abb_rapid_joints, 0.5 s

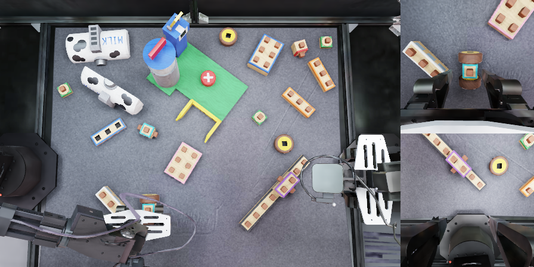R joints 6 -41 37 -1 89 6, -12 -305 213, -1 4 -100, 100 0 -1, 53. L joints -21 10 19 8 66 66, -96 130 66, 14 2 -99, 1 -100 -2, 53. Camera 2 -9 844, 12 0 -99, 0 -100 0
T_ROB_R: MoveAbsJ [6.2,-40.9,36.6,-1.1,89.0,5.6], vmax, fine, tool0;
T_ROB_R: g_MoveTo 52.8;
T_ROB_L: MoveAbsJ [-21.3,9.7,19.1,8.2,65.6,65.5], vmax, fine, tool0;
T_ROB_L: g_MoveTo 53.1;

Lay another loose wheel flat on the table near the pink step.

T_ROB_R: MoveAbsJ [3.3,-38.5,36.6,-1.6,88.6,0.3], vmax, fine, tool0;
T_ROB_R: g_MoveTo 54.0;
T_ROB_L: MoveAbsJ [-21.3,7.5,17.2,8.1,68.1,65.9], vmax, fine, tool0;
T_ROB_L: g_MoveTo 54.0;
